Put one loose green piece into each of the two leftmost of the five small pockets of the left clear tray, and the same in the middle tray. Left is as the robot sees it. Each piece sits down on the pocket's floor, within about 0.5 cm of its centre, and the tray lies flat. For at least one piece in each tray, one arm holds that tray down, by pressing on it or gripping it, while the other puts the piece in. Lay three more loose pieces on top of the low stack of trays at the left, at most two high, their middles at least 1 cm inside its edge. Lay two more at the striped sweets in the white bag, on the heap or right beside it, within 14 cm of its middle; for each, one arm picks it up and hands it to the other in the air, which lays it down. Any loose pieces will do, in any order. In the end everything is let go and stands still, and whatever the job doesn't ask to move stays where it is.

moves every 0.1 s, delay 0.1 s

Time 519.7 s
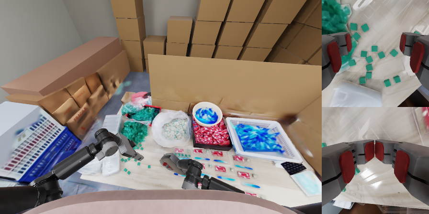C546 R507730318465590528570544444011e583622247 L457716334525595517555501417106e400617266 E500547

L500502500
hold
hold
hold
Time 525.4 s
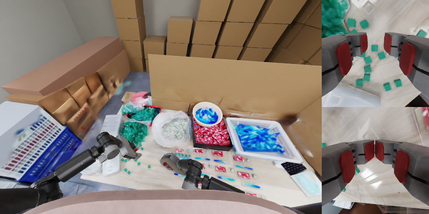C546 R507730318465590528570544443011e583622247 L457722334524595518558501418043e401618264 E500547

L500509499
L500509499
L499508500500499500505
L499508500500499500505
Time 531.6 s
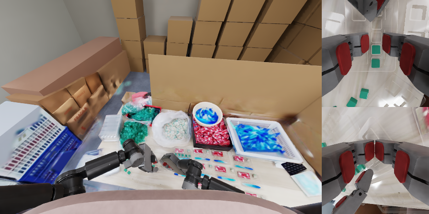C546 R507730318465590528570544444011e583622247 L492730313530595502505500400026e424611268 E500547

L500499500500500501513
L498497500
L500494501
L500492500500500500540
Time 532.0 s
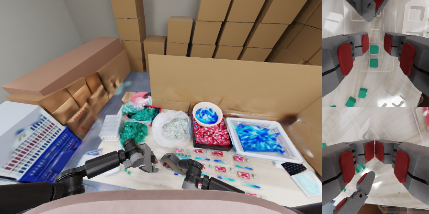C546 R507730318465590528570544443011e583622247 L493729312530596501506500400037e423611269 E500547

L500491500500500500540
L500494500500500499540
R500497500 L498492501499492498531
R500493500 L495489501499484498512
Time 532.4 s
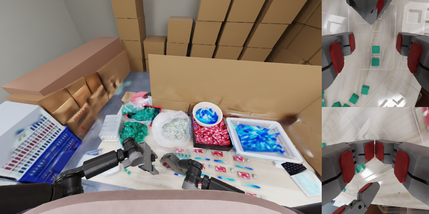C546 R507730318465590528569544443011e583622247 L493726313530595502508500400100e422612268 E500547

R500491500 L495488501498482498500
R500490500 L495488500497482498500
R500489500 L496489501498482498500
R499489500 L496492499498482498500
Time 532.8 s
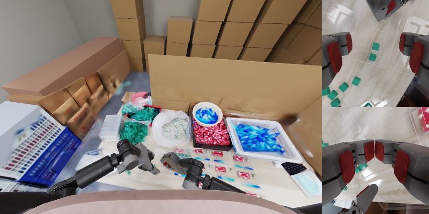C546 R508727318466590527569544443011e583623246 L491720314532594508534497406106e419617261 E500547

R499494500 L498496499499490498500
R499498500
hold
hold
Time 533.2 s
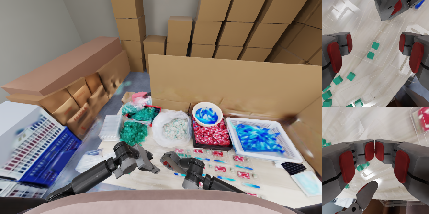C546 R507725318466590527569544443011e584623245 L490719314533594511545495411106e418619256 E500547

hold
R501500499501499501500e504501498
R505502496502496502500e513504493
R510505490504493503500e525506487
R513504485506490505500e537507481
R515499479508487506500e546505477
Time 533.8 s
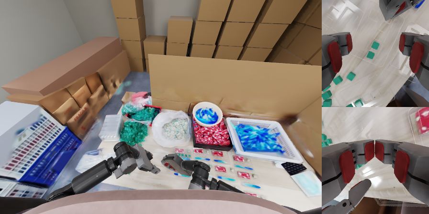C546 R510726315460587529572550451011e592624241 L490719314533594511545495411106e418619256 E500547

R515492473509486507500e552501474
R513483468510484507500e556495474
R511475465511484508500e554490477
R507468463510484509500e553485479
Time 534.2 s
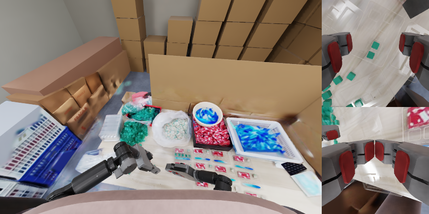C546 R514719305443577531573564476011e613624231 L490719314533594511545495411106e418619256 E500547

R505466464509486508500e546483484
R502465470508488507500e538483489
R501472475506491505500e528485493
R500482486503495504500e516491496
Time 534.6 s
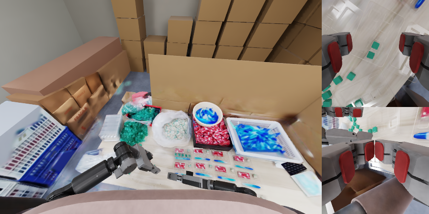C546 R515705291429565528568574500011e630618225 L490719314533594511545495411106e418619256 E500547

R500494494e505497499
hold
hold
hold
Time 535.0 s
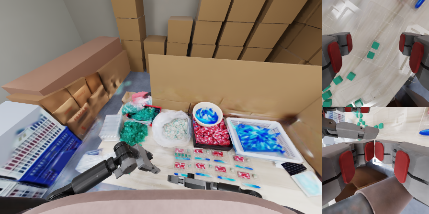C546 R515702288427563526566575503011e634616224 L490719314533594511545495411106e417620256 E500547

hold
L493500503499495500500e497502497
L472503510497484498500e487506490
L447505520496474496500e476510482
L428505525496468496500e471510478
L428503524497471497500e474507480
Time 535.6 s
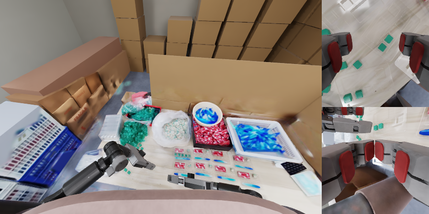C546 R515702288427563526566575503011e634616224 L475720320533593516568489427106e412622252 E500547

L446501516499481499500e482504486
L478500506500492500500e493502493
L496500501
hold
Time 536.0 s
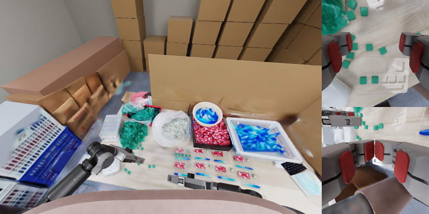C546 R515702288427563526566575503011e634616224 L456720326530593522583487445106e405624246 E500547

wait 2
L500503500500500500460
L500507499500500500460
L500509499500500500460
L499509500500500500460
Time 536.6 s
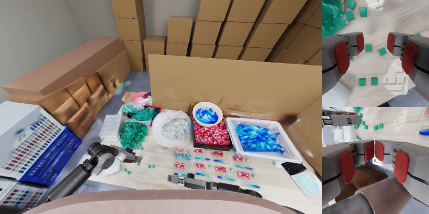C546 R515702288427563526566575503011e634616224 L457722326530593523583487445034e405624246 E500547

L499508500500500500496
L500508500500500500495
L500508500
L500508500
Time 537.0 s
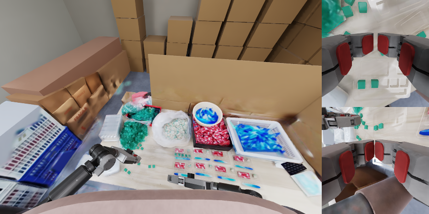C546 R515702288427563526566575503011e634616224 L457726326530593522583486446007e405624246 E500547

L500508500
L500508500
L500507500
L499505500
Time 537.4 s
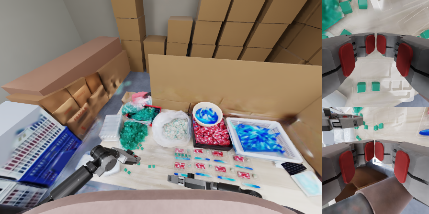C546 R515702288427563526566575503011e634616224 L457729326530593522583486446012e405624247 E500547

L500503500
L500502500
L501501501
L503501501
